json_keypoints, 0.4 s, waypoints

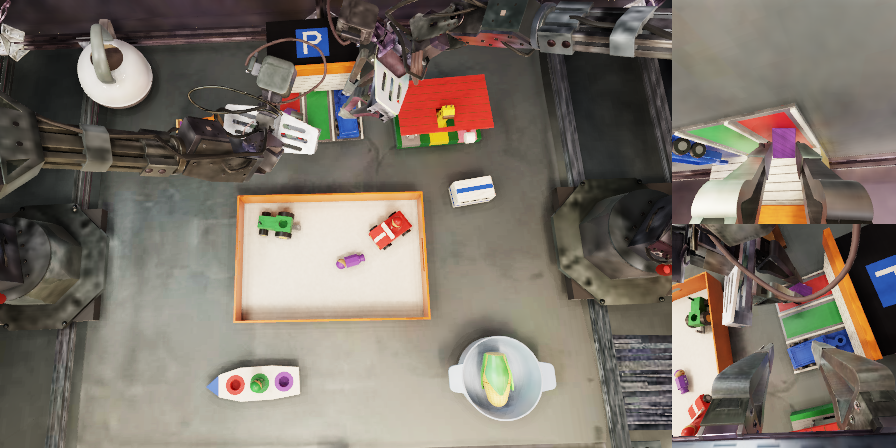R 232 -37 102, -4 67 -74, 96 -19 -22, 40. L 250 66 22, 66 -20 -72, 32 95 3, 19. Camera -108 -17 725, 22 1 -98, -4 -100 -2
{"right": {"points": [237.0, -117.6, 191.0, 203.7, -31.7, 108.6, 260.8, -43.0, 95.3]}, "left": {"points": [170.5, 90.7, 108.5, 256.5, 84.6, 22.8, 243.9, 47.9, 21.5]}}

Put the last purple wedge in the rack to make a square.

{"right": {"points": [240.0, -121.2, 191.8, 205.7, -31.0, 114.5, 262.7, -41.8, 99.8]}, "left": {"points": [181.2, 105.8, 141.9, 259.1, 89.4, 51.1, 248.3, 64.8, 50.2]}}
